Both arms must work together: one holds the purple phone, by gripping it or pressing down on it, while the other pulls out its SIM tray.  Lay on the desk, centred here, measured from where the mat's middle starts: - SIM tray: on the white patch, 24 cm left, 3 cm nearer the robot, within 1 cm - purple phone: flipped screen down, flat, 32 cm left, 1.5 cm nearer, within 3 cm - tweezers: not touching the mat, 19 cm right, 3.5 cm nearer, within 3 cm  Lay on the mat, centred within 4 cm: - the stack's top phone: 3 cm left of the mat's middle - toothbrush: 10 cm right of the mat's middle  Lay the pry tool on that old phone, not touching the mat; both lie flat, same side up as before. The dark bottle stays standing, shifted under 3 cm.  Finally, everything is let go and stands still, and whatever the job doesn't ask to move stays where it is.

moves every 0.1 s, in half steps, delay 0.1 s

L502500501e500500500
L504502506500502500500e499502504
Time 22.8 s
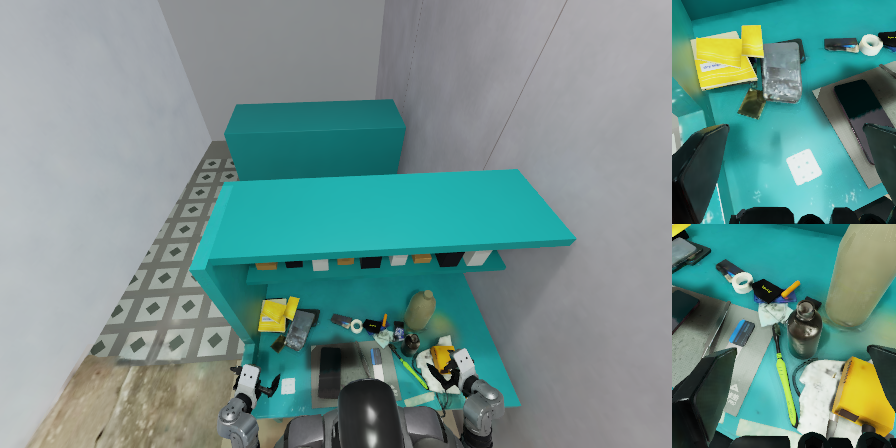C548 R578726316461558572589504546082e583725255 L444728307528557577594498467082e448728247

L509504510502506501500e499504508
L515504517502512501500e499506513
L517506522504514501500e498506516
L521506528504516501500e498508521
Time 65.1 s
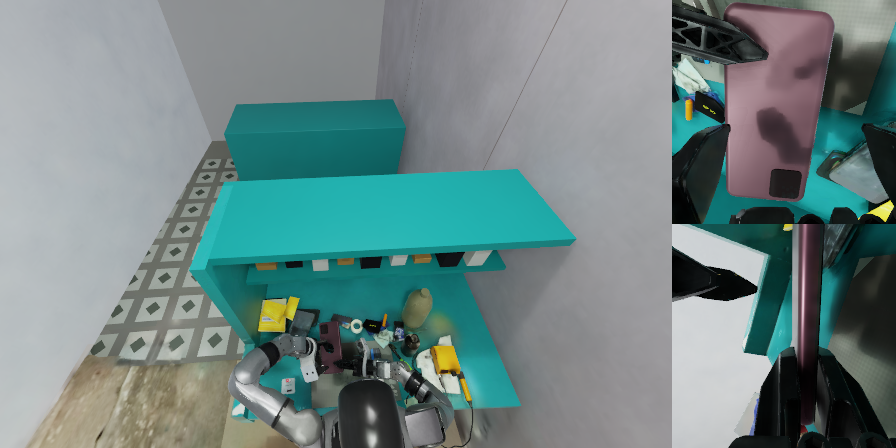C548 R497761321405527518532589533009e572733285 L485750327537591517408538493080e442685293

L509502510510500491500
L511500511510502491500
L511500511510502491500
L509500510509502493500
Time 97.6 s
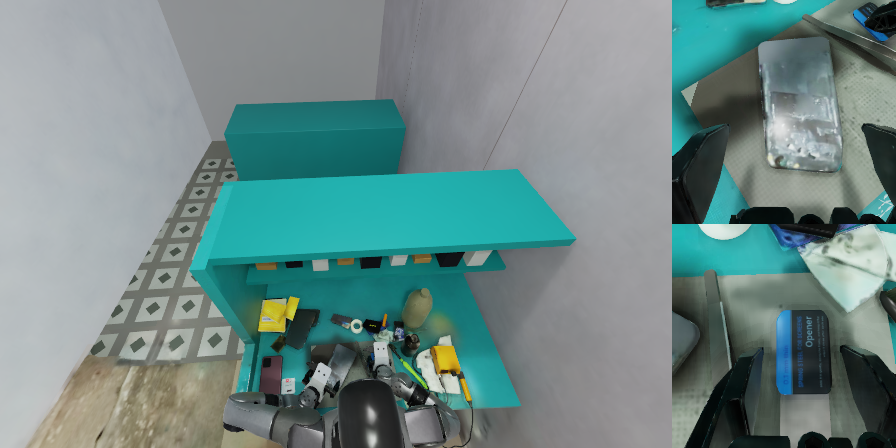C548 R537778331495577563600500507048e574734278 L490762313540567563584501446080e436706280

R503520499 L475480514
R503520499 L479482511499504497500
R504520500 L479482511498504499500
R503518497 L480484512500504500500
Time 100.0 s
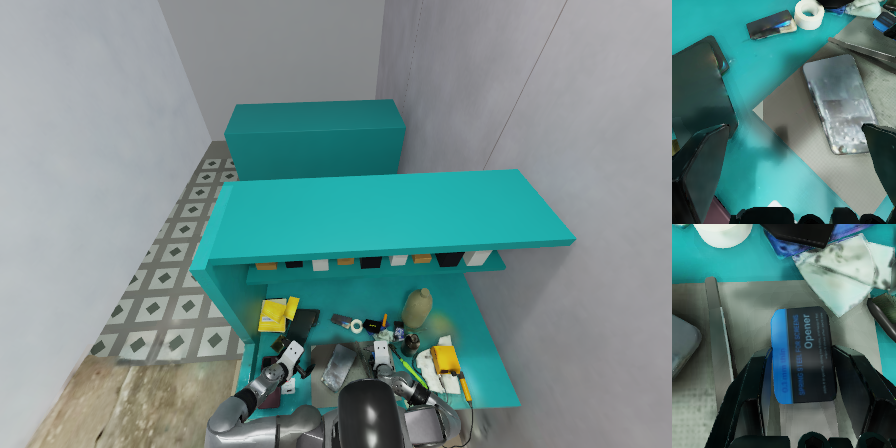C548 R537775331497577564600498507036e574734278 L471747323551567554574498433080e436686267

L486498507
L488496508
L491496505
L494498504
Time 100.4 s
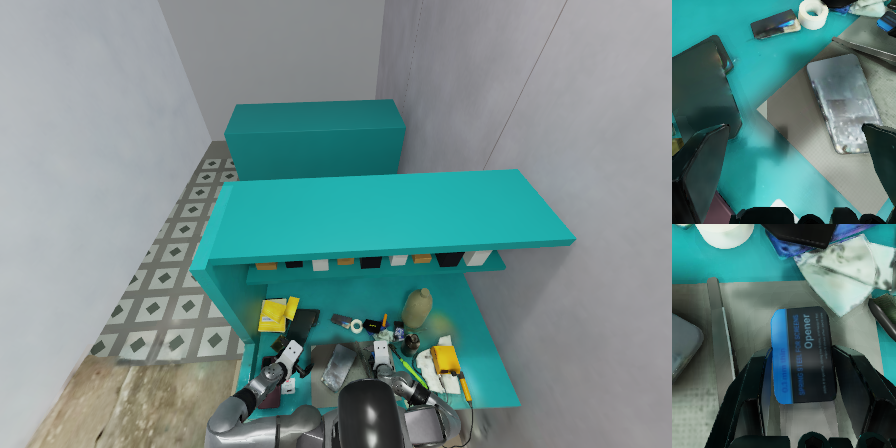C548 R537775331497577564600498507036e574734278 L470746323550567555575498434080e436686267

hold
hold
hold
hold
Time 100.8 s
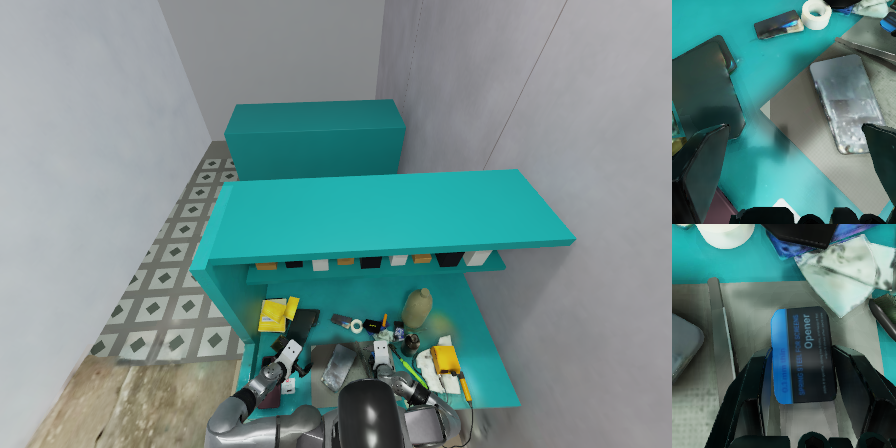C548 R537775331497577564600499507036e574734278 L469746324549567556575499434080e436686267

R472482493500486500490
R447464488500474500490
R426454480500464500490
R422456474498460499490
R425456473498460499490
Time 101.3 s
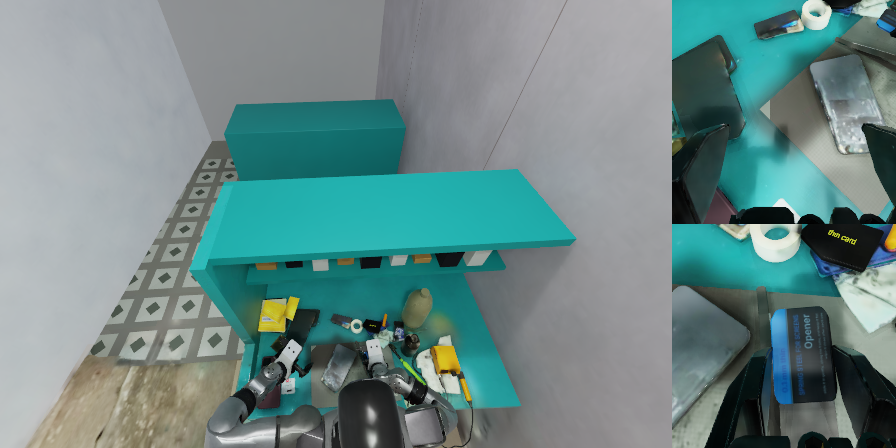C548 R528768331487576564598499522036e572734283 L469746324549567556575499434080e436686267

R425456473496460499490
R443480475496458499490
R461502478497456497490
R476518484497454497490
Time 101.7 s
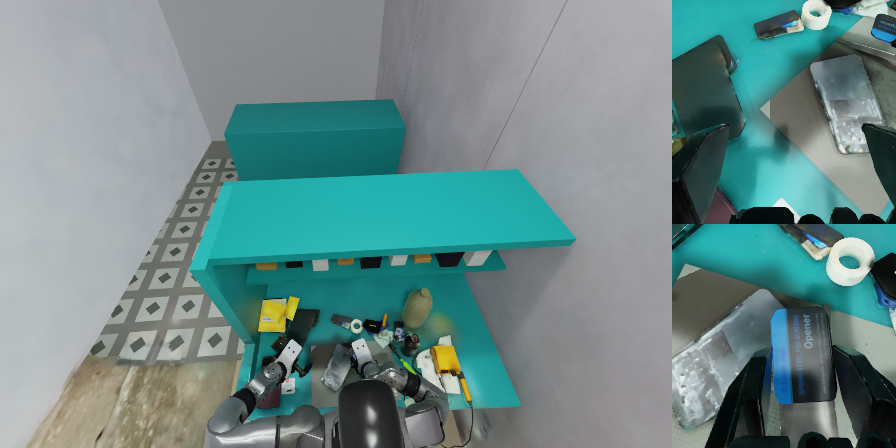C548 R516761328471576558589499545036e569733290 L469746324549567556575499434080e436686267

R476518490499454497490
R481522495500456496490
R484524496498458495490
R484524496500458496490
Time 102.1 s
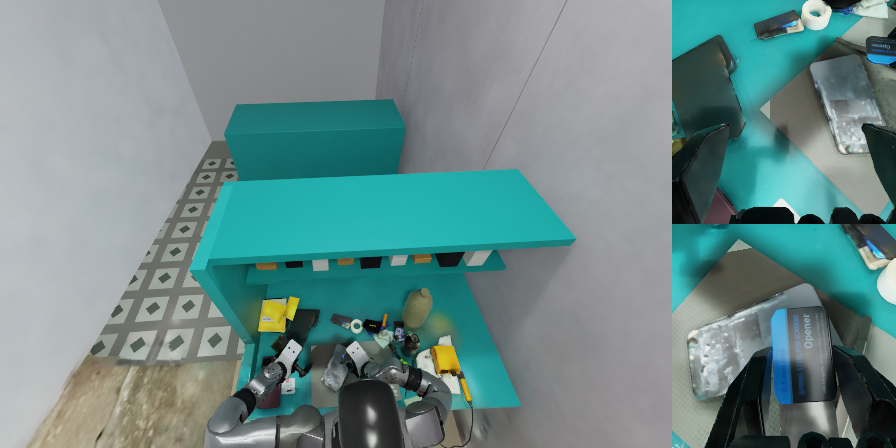C548 R510763325455576547572500569036e571729294 L469746324549567556575499434080e436686267

R486526497500458496490
R486526499500458496490
R487524501500458496490
R487524501500458496490
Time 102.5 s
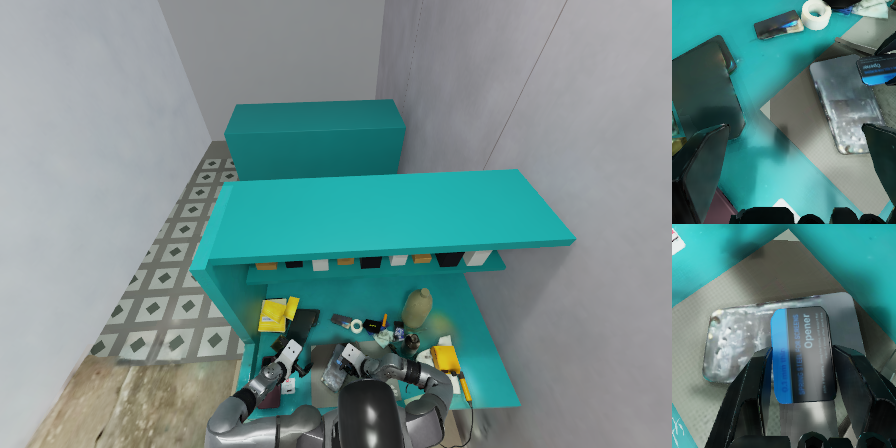C548 R506765323443576532550501587036e572725298 L469746324549567556575499434080e436686267

R488524504501460496490
R488524504501460496490
R487522506501460496490
R487522506501458496490
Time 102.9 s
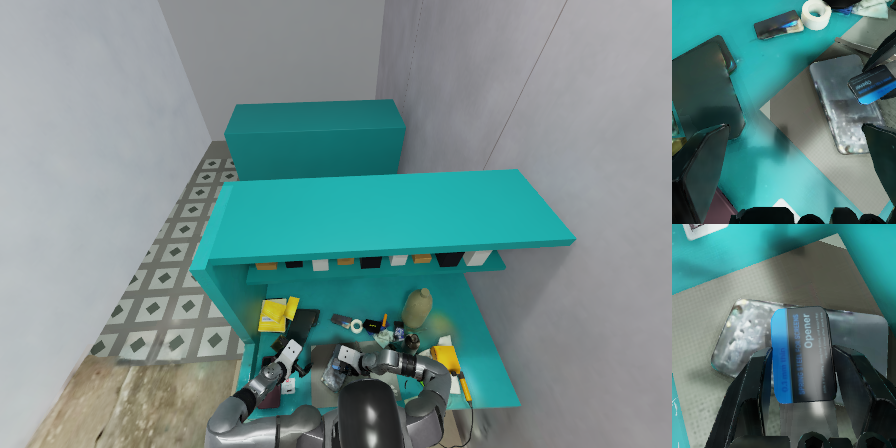C548 R502768322437576515524501597036e570722303 L469746324549567556575499434080e436686267

R485522505501458496490
R488522508503458497490
R488522508503458497490
R488524508503458497490
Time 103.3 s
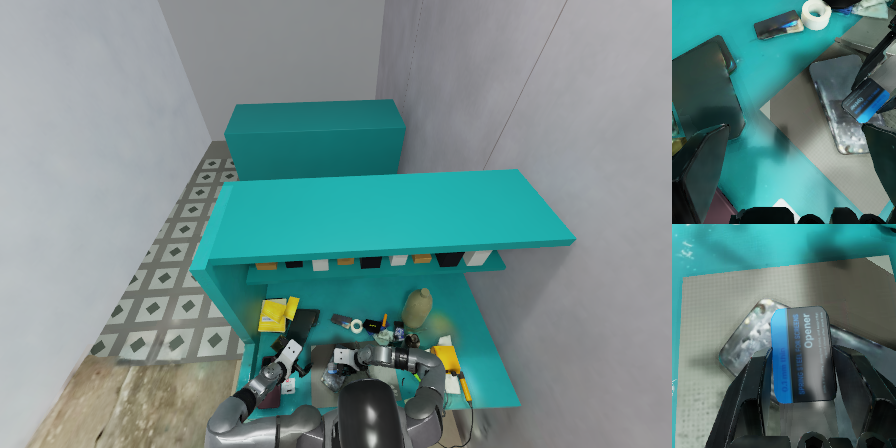C548 R497770320435576496496502600036e565719308 L469746324549567556575499434080e436686267

R491526512503460497490
R493526512505458498490
R494524515505458498490
R497526518505464498490
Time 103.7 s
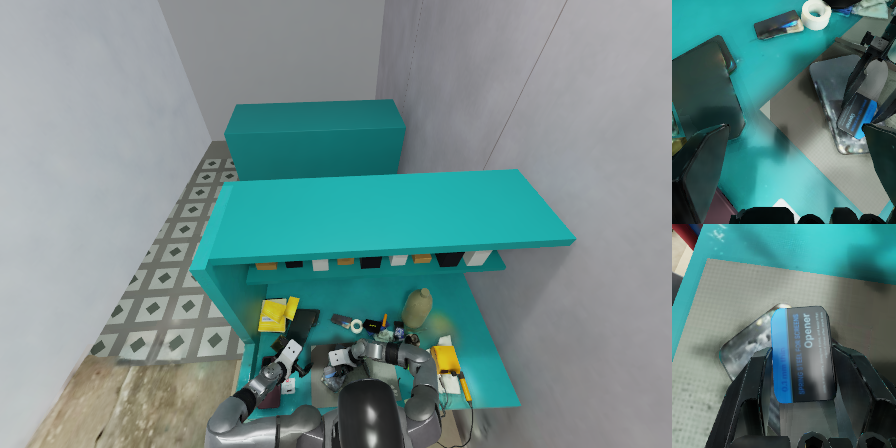C548 R493773318438575477468502595036e559719310 L469746324549567556575499434080e436686267

R499526519505468498490
R505526519506482496490
R510524523506494496490
R511520521504502495490
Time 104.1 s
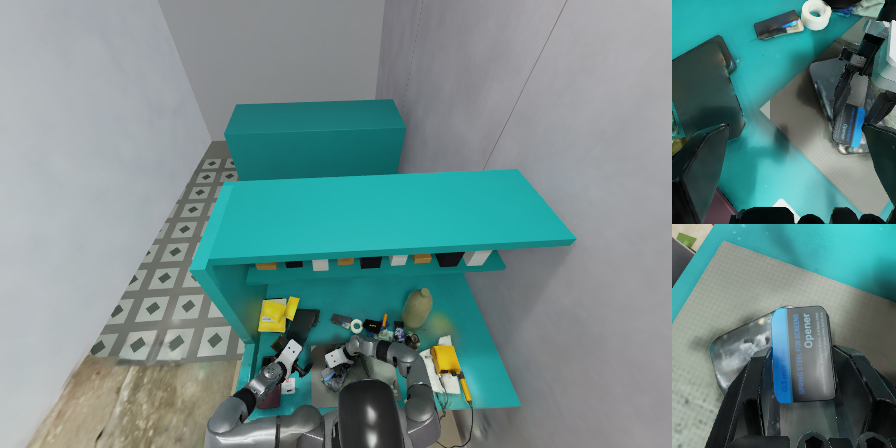C548 R491777318442575467451501587036e551720311 L469746324549567556575499434080e436686267

R510516519503504497490
R510512517503504497490
R509508516503504497490
R509506516503504497514
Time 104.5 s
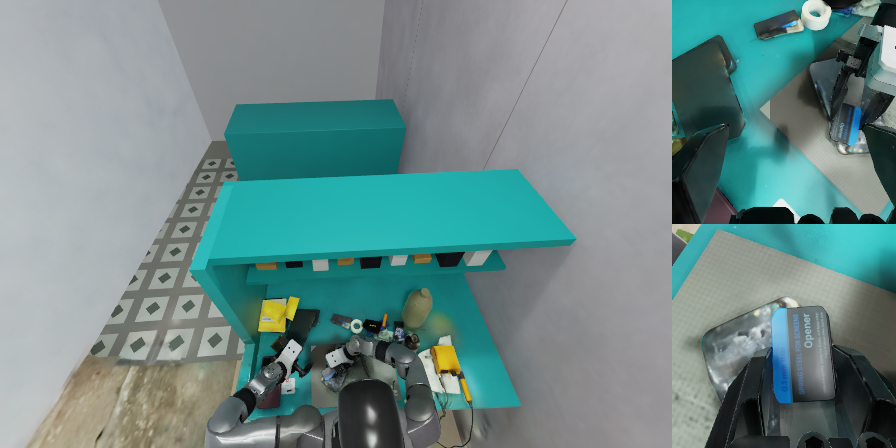C548 R491779318442575467450500587036e550721310 L469746324549567556575499434080e436686267

R509506516501504496513
R509506516501504496509
R506504511
R503502508
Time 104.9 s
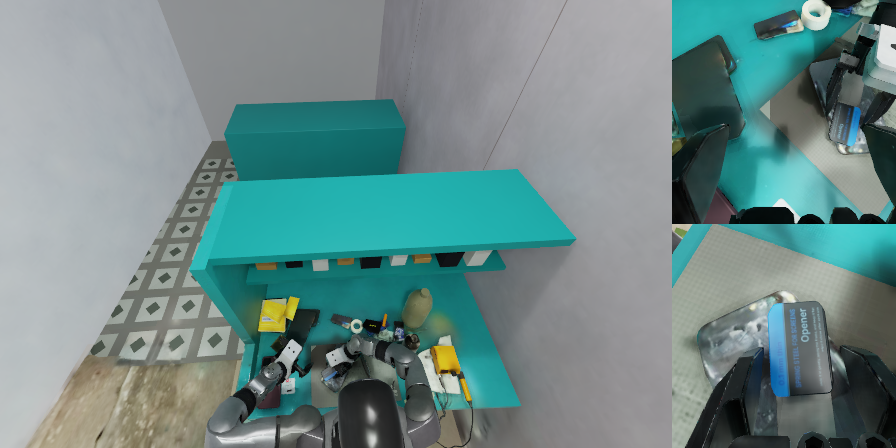C548 R492779319443575467451501587048e550721310 L469746324549567556575499434080e436686267

R503502508
R504500506
R502500505
R501476503
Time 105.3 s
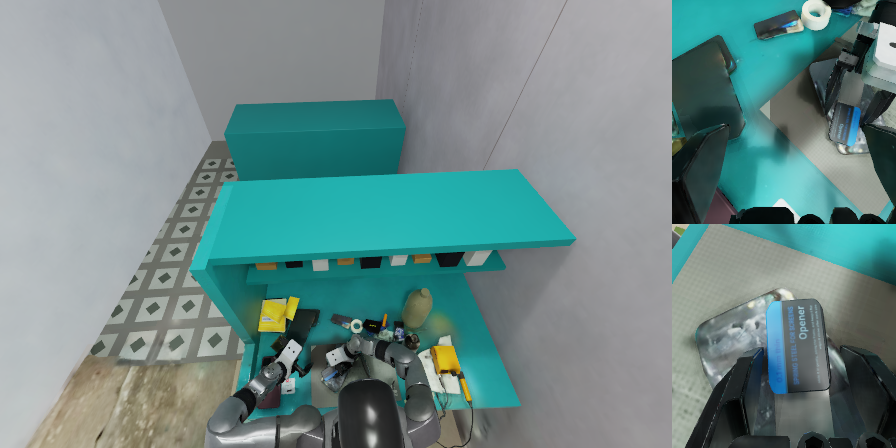C548 R492779320443575467451501587048e550721311 L469746324549567556575499434080e436686267

R502450501
R496422494
R480404479497494507500
R482432480498496506500
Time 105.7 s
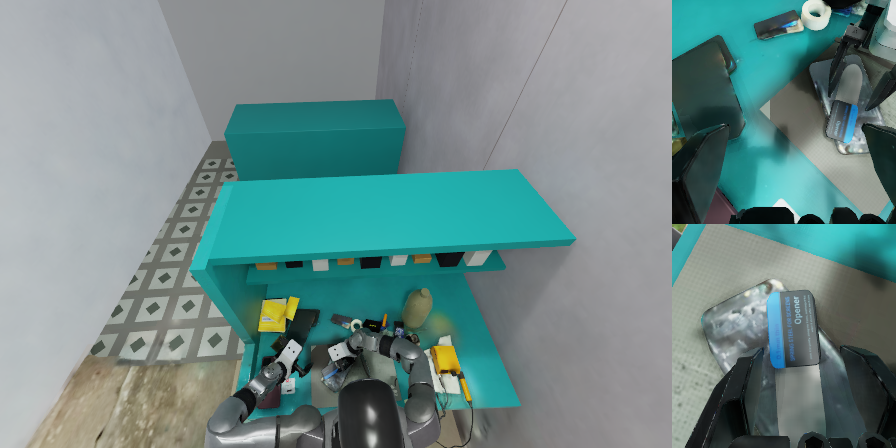C548 R495772323445579471454500589048e554716313 L469746324549567556575499434080e436686267

R485464479496496505500
R484484481495496507500
R487486489497496507500
R487486489497496507500
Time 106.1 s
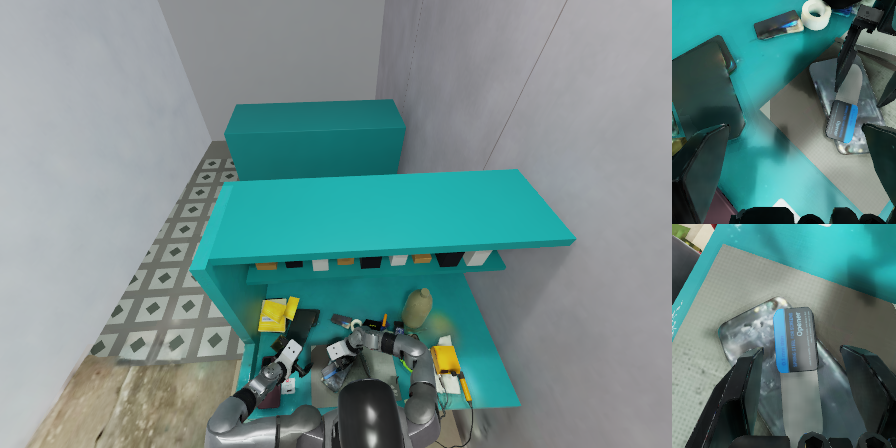C548 R494767322446579471454501589048e556713314 L469746324549567556575499434080e436686267

R487488489498496506500
R491490490
R494494493
R497496497
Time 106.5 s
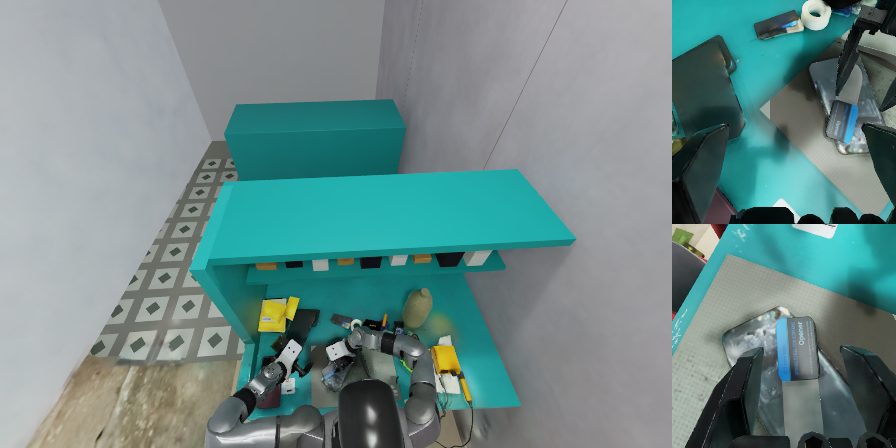C548 R493766321444577469452501588048e556713314 L469746324549567556575499434080e436686267

hold
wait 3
R504502501499502502500e504500500
R516506504499508504500e517502496
R530512505498514506500e534504490
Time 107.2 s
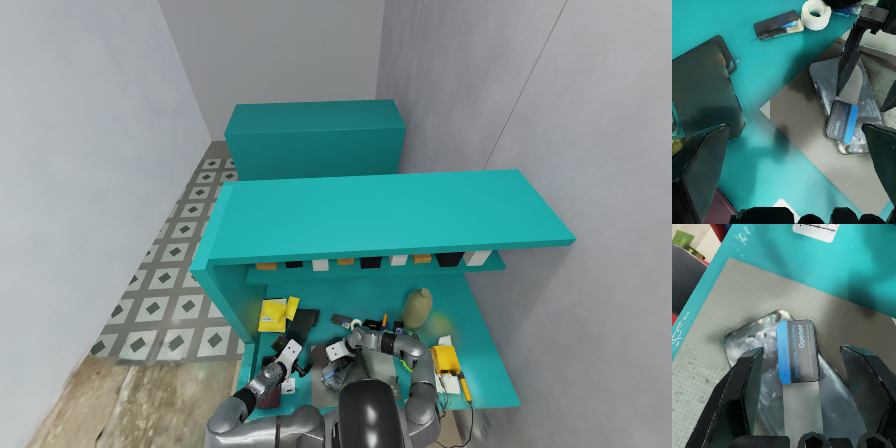C548 R493765321443576470453500588048e557713314 L469746324549567556575499434080e436686267

R550520505493522506500e552504484
R563522503492530510500e563502476
R577522502491538512500e576498465
R588520496489546511500e582492455
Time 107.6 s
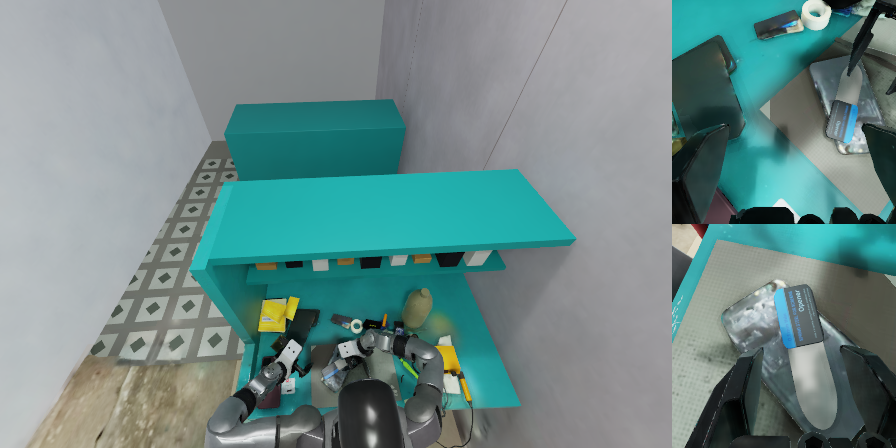C548 R503768324436573478468501595048e566713311 L469746324549567556575499434080e436686267

R594516490489552513500e583486447
R606512488490560509500e582476438
R615508485491566507500e577466431
R618500480490568505500e567458428
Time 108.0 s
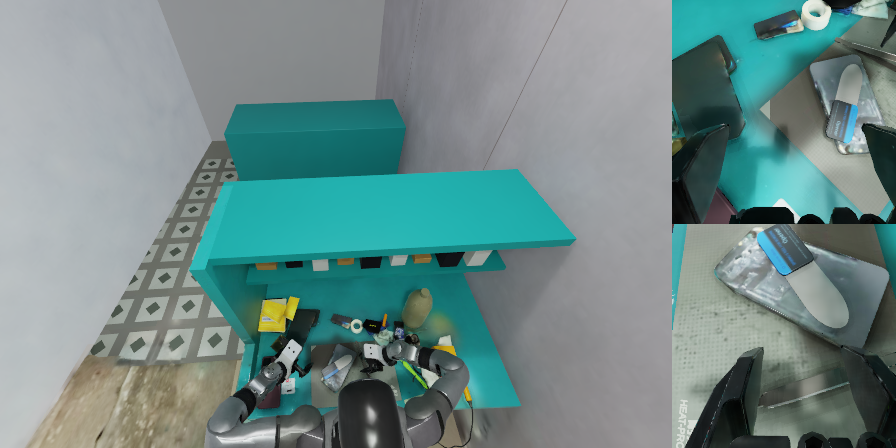C548 R523771324428570499502504600048e581709301 L469746324549567556575499434080e436686267

R624496480491572501500e556450428
R628492480493574495500e545446430
R627490477495574491500e533442433
R621486472495568490500e523444440
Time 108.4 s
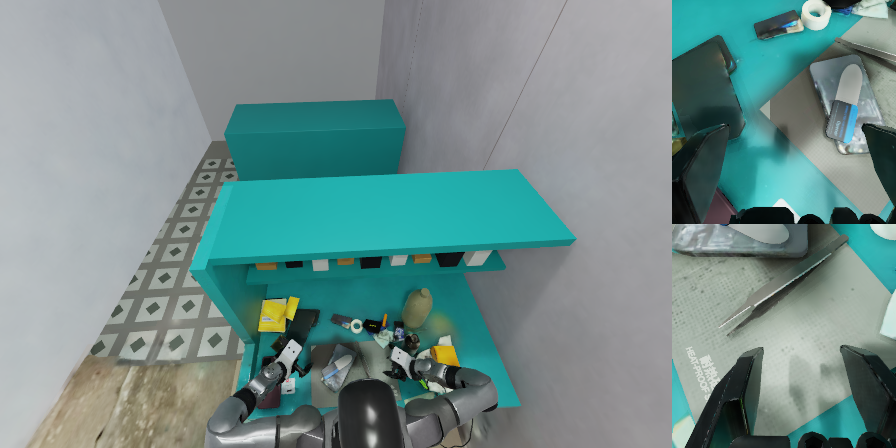C548 R546770322435571528545506589048e591700288 L469746324549567556575499434080e436686267

R610486472497562486500e513448449
R595486471497552486500e507454460
R575490474496540488500e503464471
R553496476495526491500e500476483
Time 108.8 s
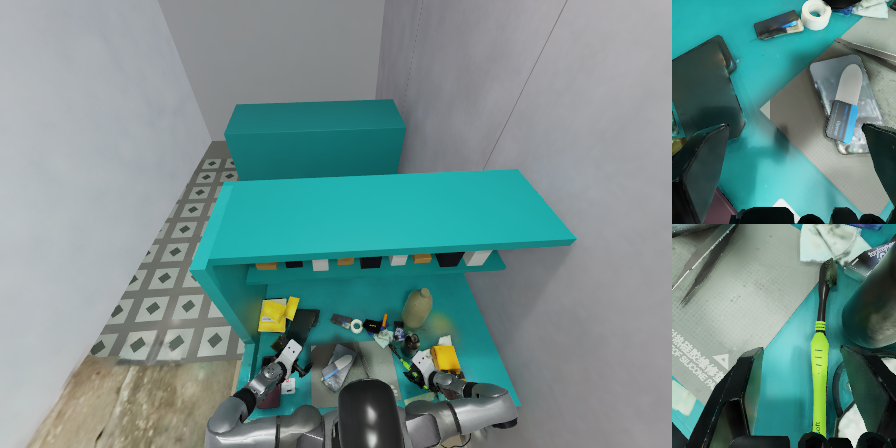C548 R564766319455575549574500568048e594691280 L469746324549567556575499434080e436686267

R530504479495514496500e499488491
R517508479494506498500
R512510481494504498500
R512510481493504495500
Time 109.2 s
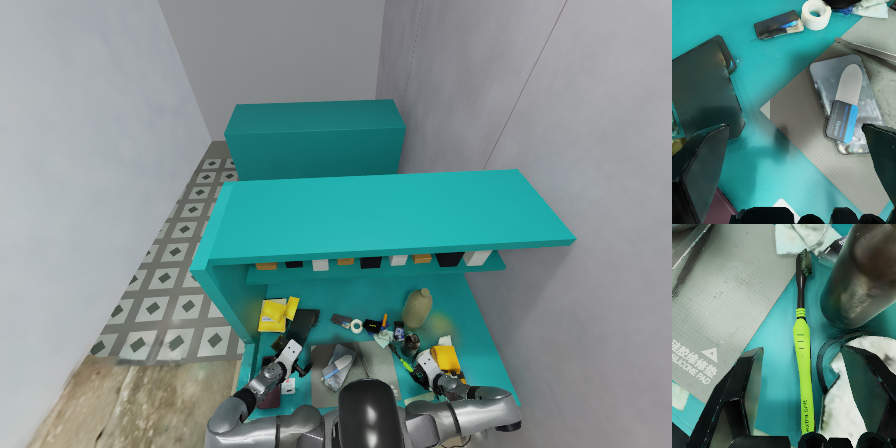C548 R568764318459575552579499562048e594689278 L469746324549567556575499434081e436686267

R512510481493502495500
R512512481493502497500
R510510485494502498500
R510506491
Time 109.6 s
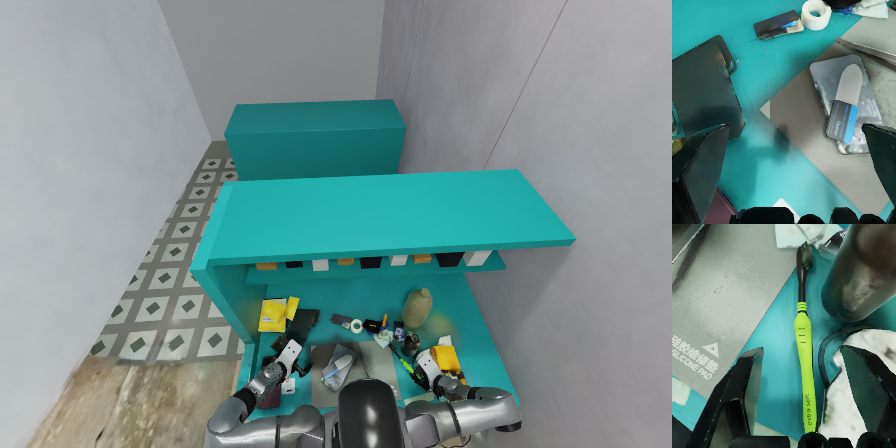C548 R568765317460576551579500561048e594689278 L469746324549567556575499434081e436686267

R508504497
R507502498
R504500500
hold
hold
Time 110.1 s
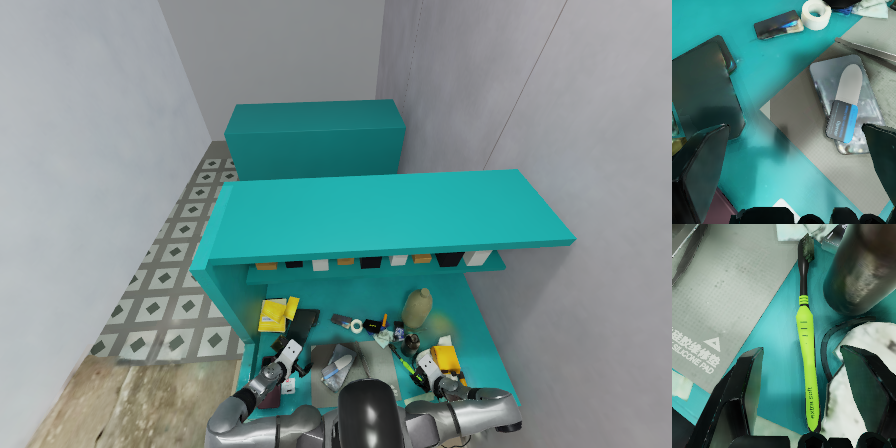C548 R569765316461577551579500561048e594689278 L469746324549567556575499434081e436686267

hold
hold
R499510508500500500481
R496518516500500500481
R496526522501500498489
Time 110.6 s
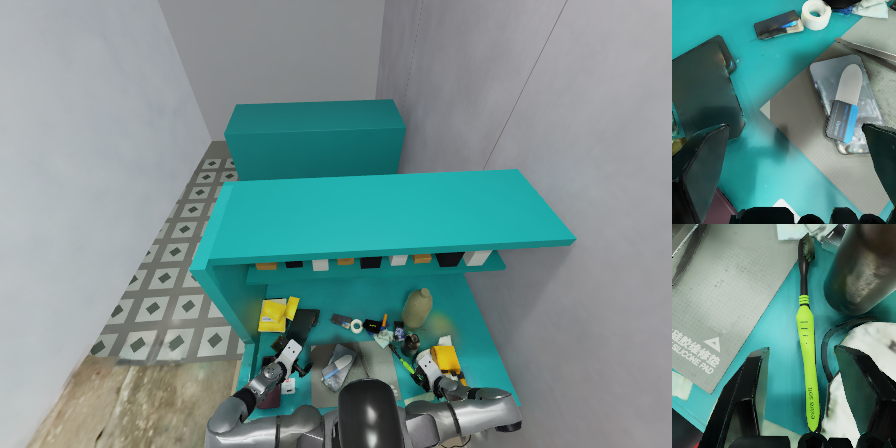C548 R568766316461577550579501561036e594690279 L469746324549567556575499434081e436686267

R496524526
R497524529
R497522529
R497524529
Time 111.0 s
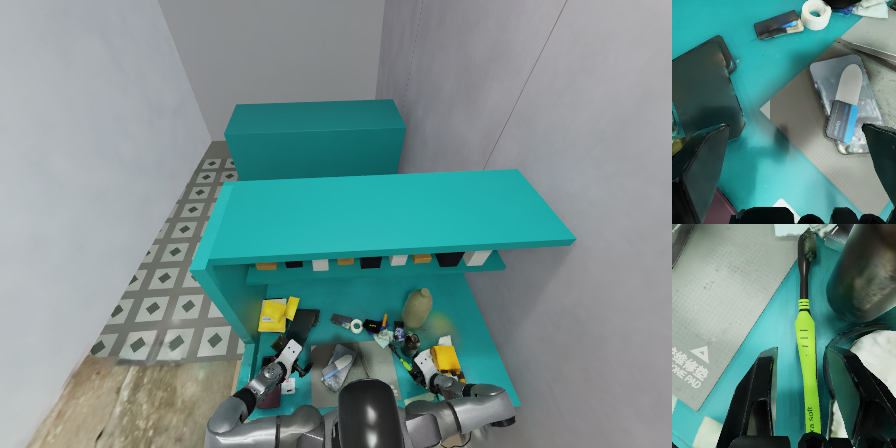C548 R567771319460577550579501561030e594694281 L469746324549567556575499434081e436686267

R497518525
R498520521
R499522519
R498520516
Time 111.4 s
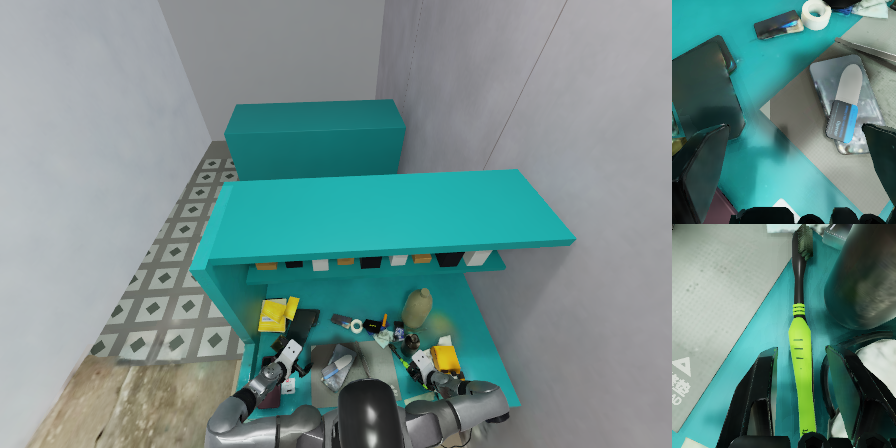C548 R566775322461578550579501561030e593699284 L469746324549567556575499434081e436686267

R501518513
R501518509
R499520508
R501518509
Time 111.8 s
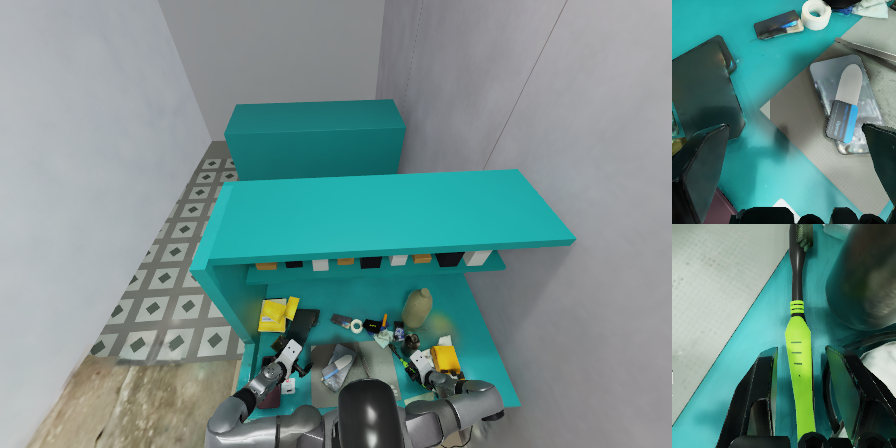C548 R566779323461578550579500561030e592702285 L469746324549567556575499434081e436686267

R499510508
R500502506
R500498506
R498498506504500501471
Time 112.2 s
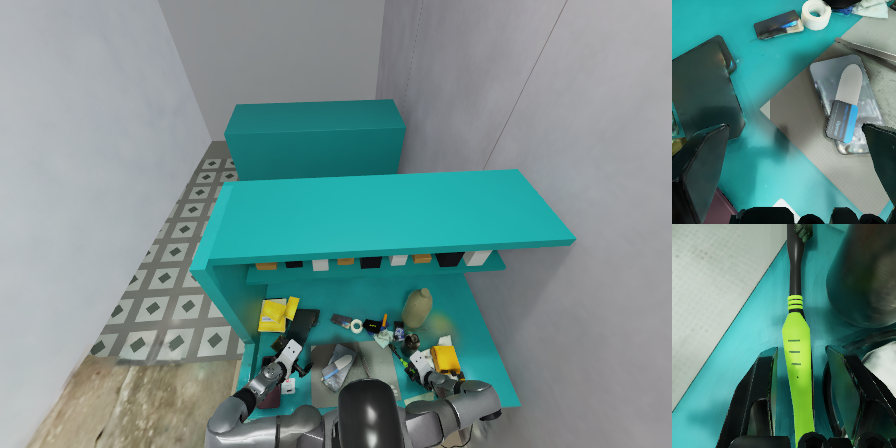C548 R567781323462578550579500561030e592705285 L469746324549567556575499434081e436686267

R498498506502500501471
R498498506502500501485
R496498505502500501490
R496498505502500501490
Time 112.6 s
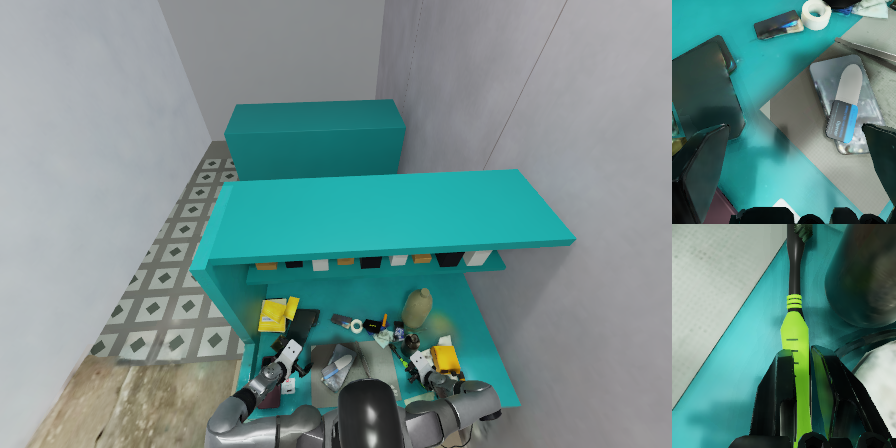C548 R567781324462577551579500561012e592705285 L469746324549567556575499434081e436686267

R499500504502500501490
R499500502
hold
R501486498
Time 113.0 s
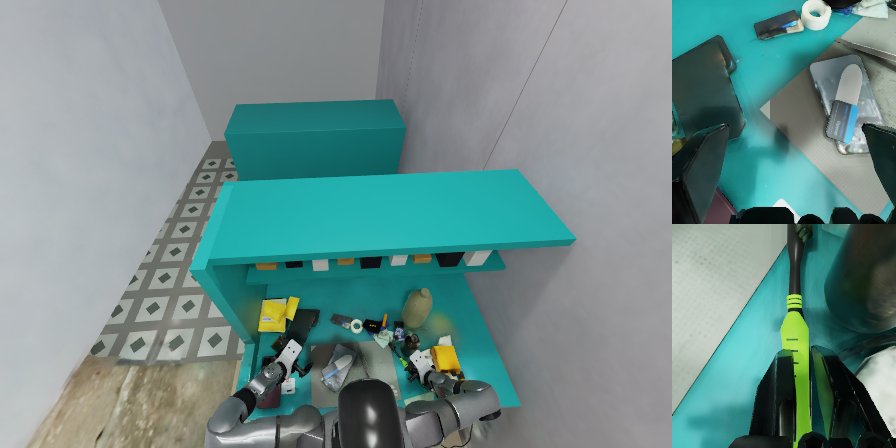C548 R566781324461577551579500561012e592704285 L469746324549567556575499434081e436686267

R501470498
R497458497
R491456496
R487472495
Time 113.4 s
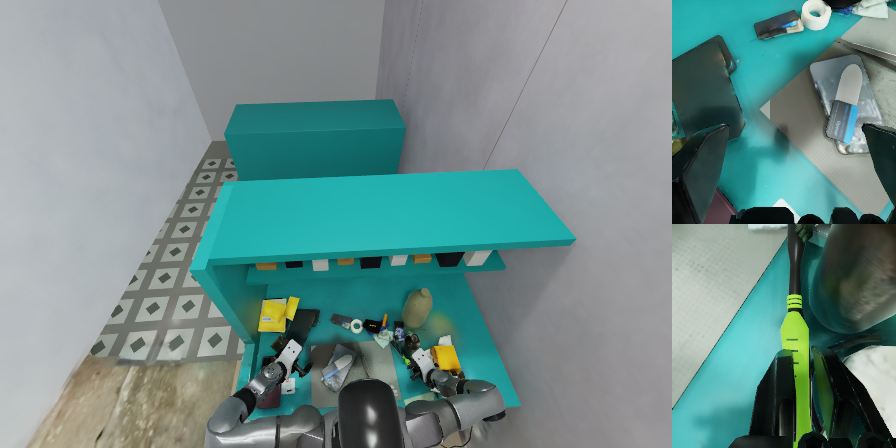C548 R568776325463577552580497560012e593701284 L469746324549567556575499434081e436686267

R485488494
R489496496
R493496497
R493496497
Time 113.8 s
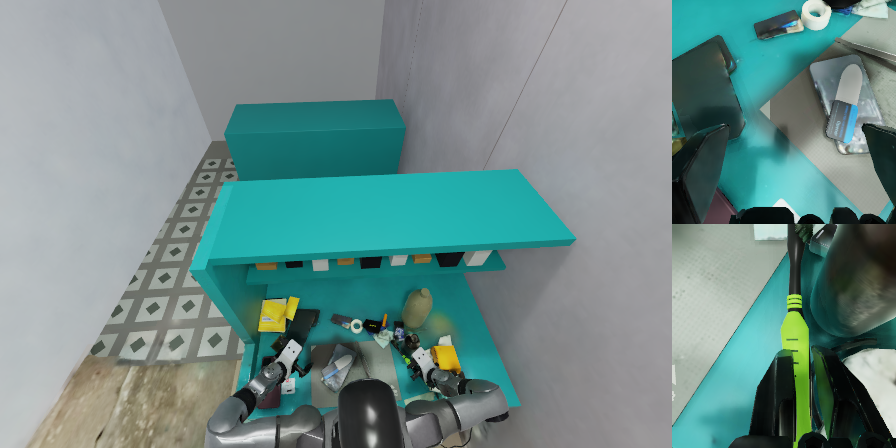C548 R568774324463577552580498561012e593698284 L469746324549567556575499434081e436686267

R493496497
R494498500
hold
hold
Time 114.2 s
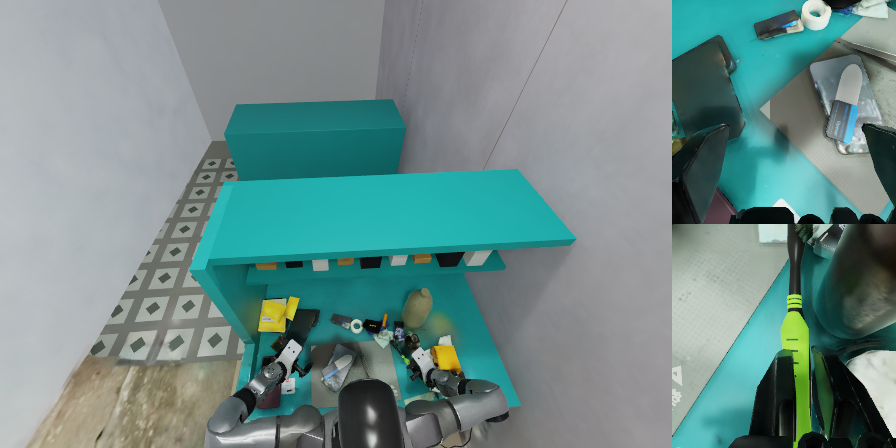C548 R567774324462577551579499561012e593698284 L469746324549567556575499434081e436686267

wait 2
R477486498
R457472494
R442464490497502501490
R438464488
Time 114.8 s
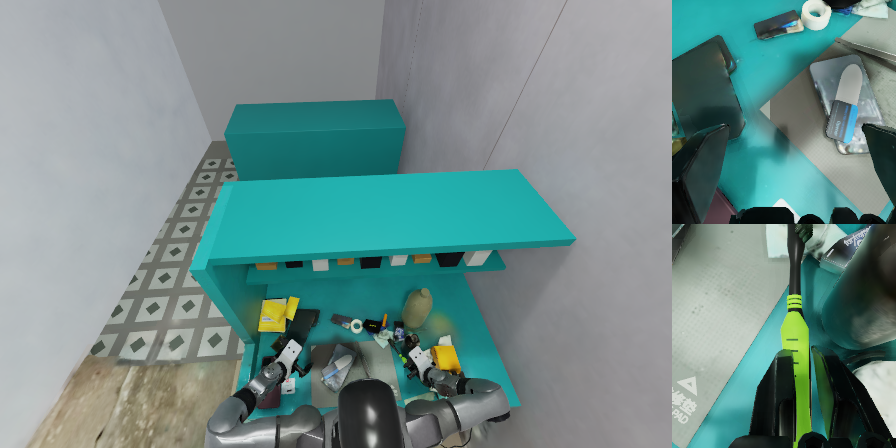C548 R563771324462576552580498560012e593696284 L469746324549567556575499434081e436686267

R448482490497504501490
R459500490497504501490
R466512493500506500490
R466514493500506500490
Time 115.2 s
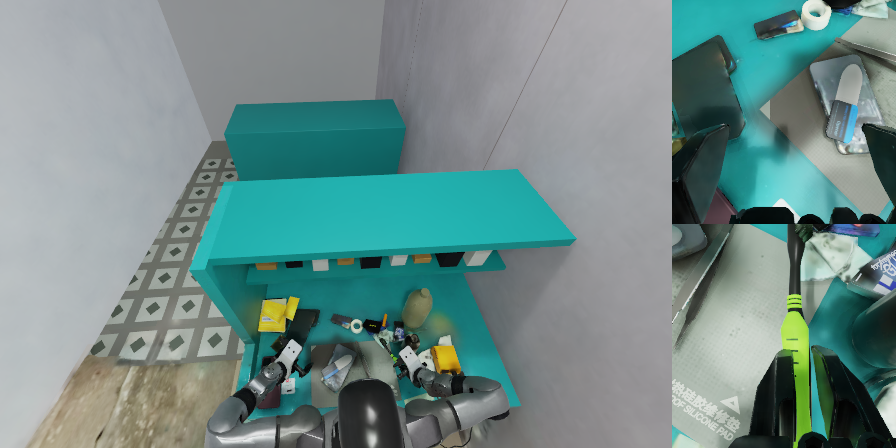C548 R555768323463577553581499558012e593696285 L469746324549567556575499434081e436686267

R466514493
R466512493499506502490
R466512493499506502490
R470512495
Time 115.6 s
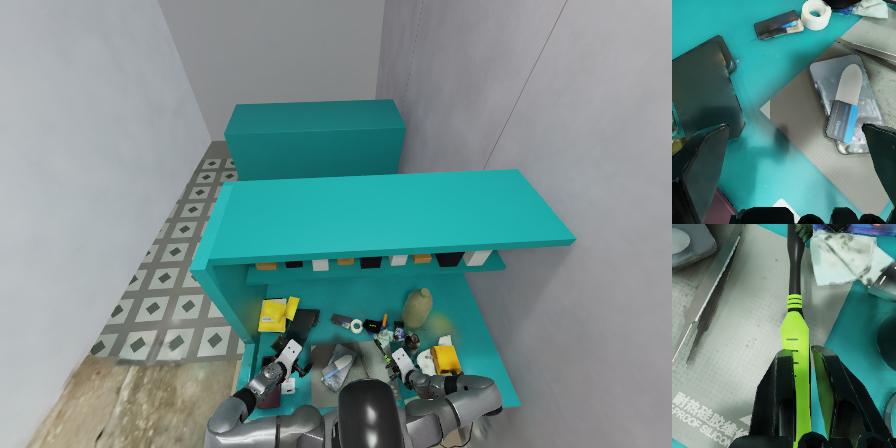C548 R549770323465577554583499555012e592701288 L469746324549567556575499434081e436686267

R472514495500504500490
R472516493498506499490
R472518495498506499490
R484512498
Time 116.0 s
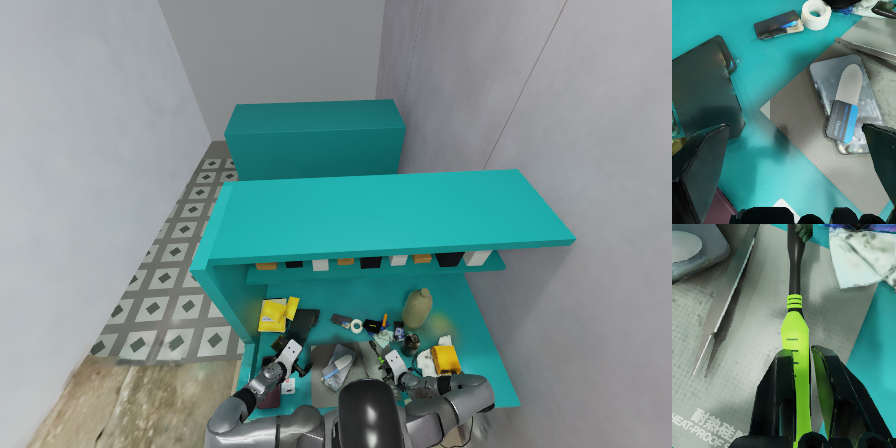C548 R544773322467577555585499553012e590706290 L469746324549567556575499434081e436686267

R490518498500504500490
R494524500501506498490
R487530501503508499490
R496520505503506497490
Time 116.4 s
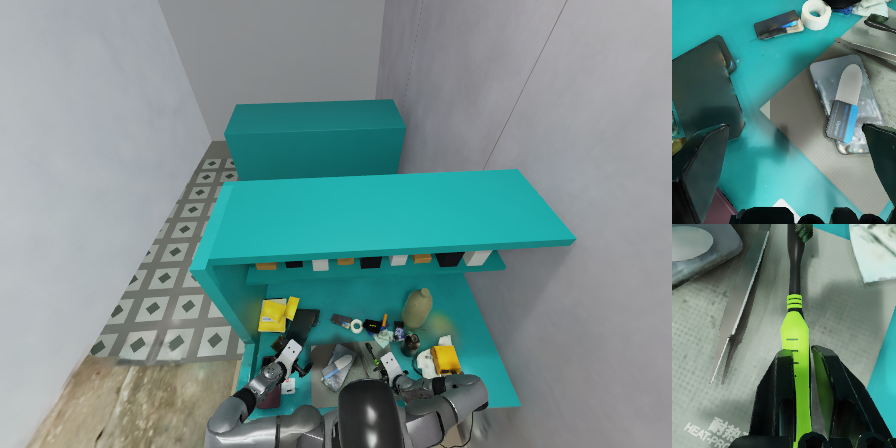C548 R540776320467577554586501550012e588710291 L469746324549567556575499434081e436686267

R502518505
R502518505
R500516504
R500512504
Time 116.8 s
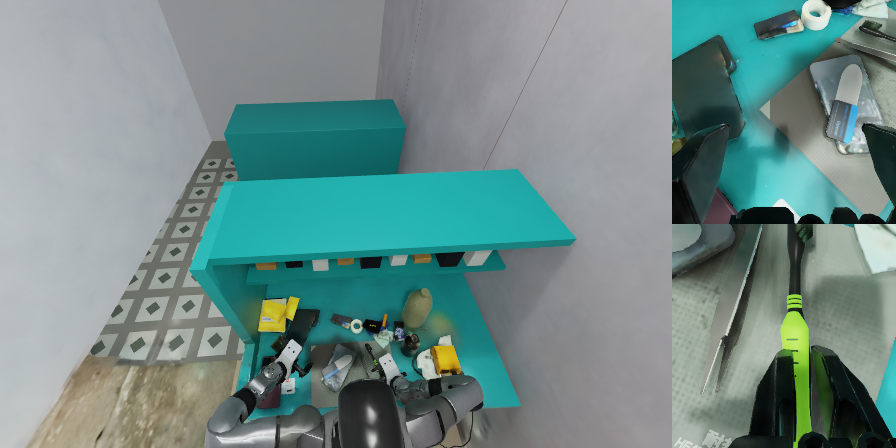C548 R540779321470578555588500548012e586713291 L469746324549567556575499434081e436686267

R501508503
R499508502
R500506500
R500508500
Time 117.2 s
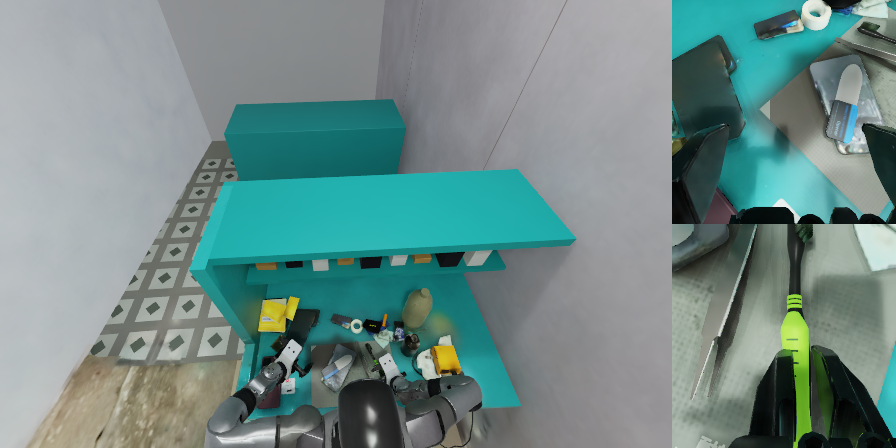C548 R540780321470577556588499548012e586714291 L469746324549567556575499434081e436686267

R500506500
R500504500
R498502499500498500514
R498502499500498500510
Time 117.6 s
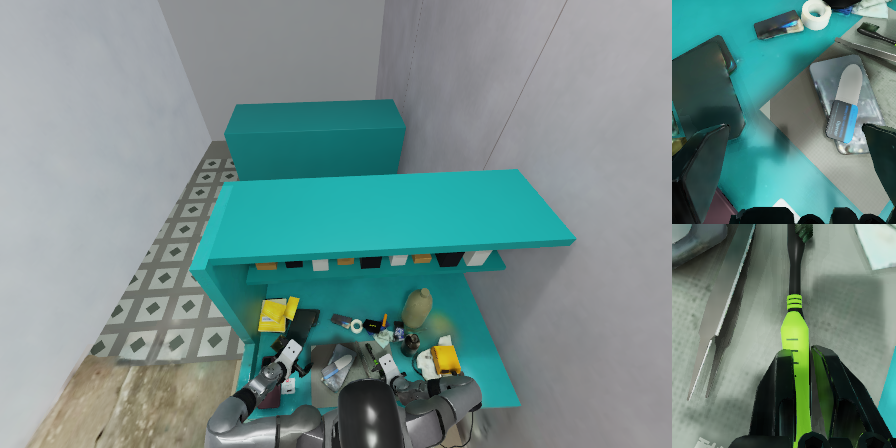C548 R540781321470577556588499548013e586715291 L469746324549567556575499434081e436686267

R500502500500498500508
hold
hold
hold
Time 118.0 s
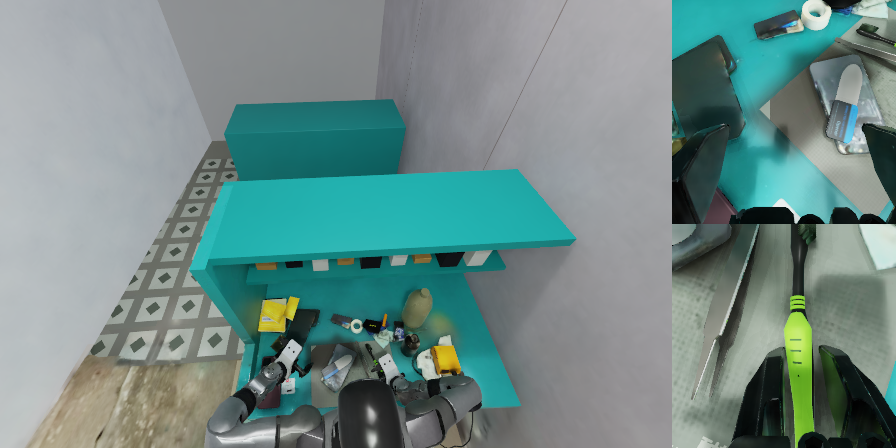C548 R540781321469577555588500548021e586714291 L469746324549567556575499434081e436686267

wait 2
R498474499
R500450500
R495424496
R487414490
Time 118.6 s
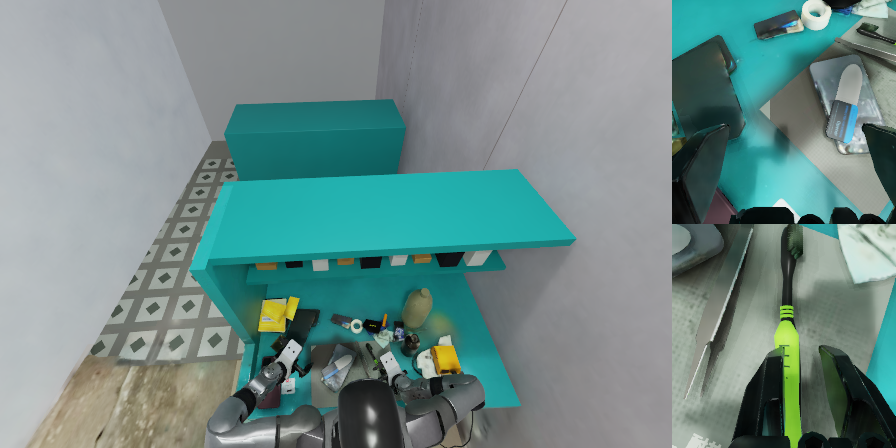C548 R542776323471577557587497549021e587711291 L469746324549567556575499434081e436686267

R485440490496500505500
R482472484496498505500
R485494488496498505500
R490494494
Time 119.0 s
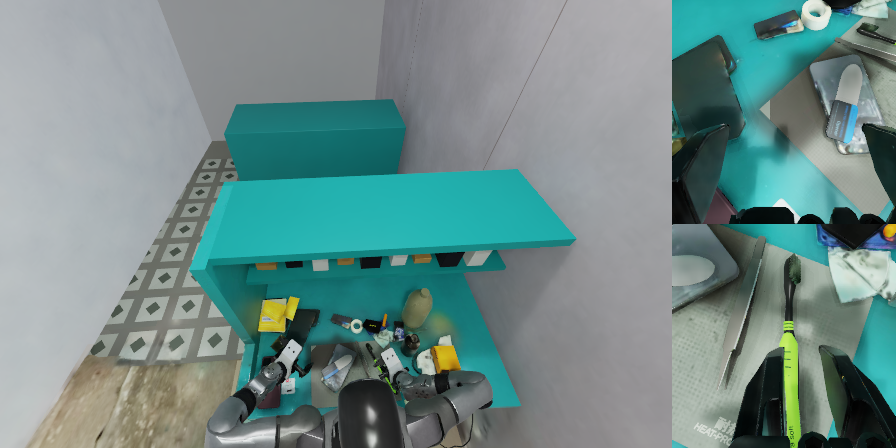C548 R541767322471577557587497549021e589705291 L469746324549567556575499434081e436686267

R491496494
R491496494
R493496495
R495498496
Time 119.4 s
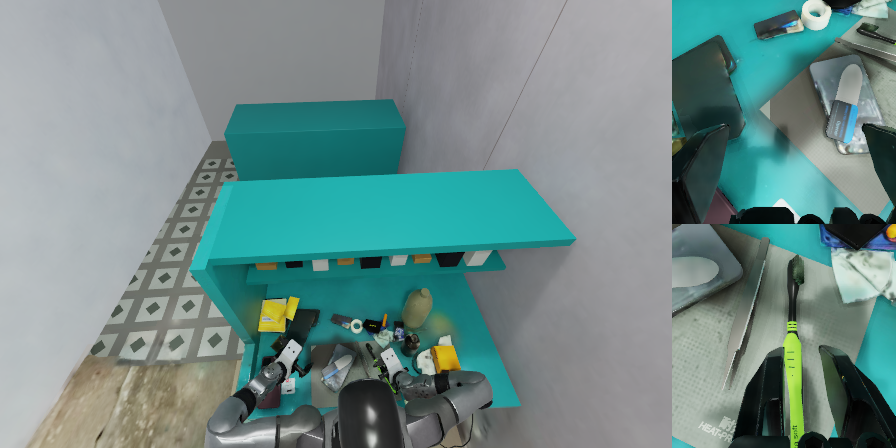C548 R540767322470577556587498549021e589705291 L469746324549567556575499434081e436686267

hold
hold
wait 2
R497502503e497506501
R487508512501502498500e491522507
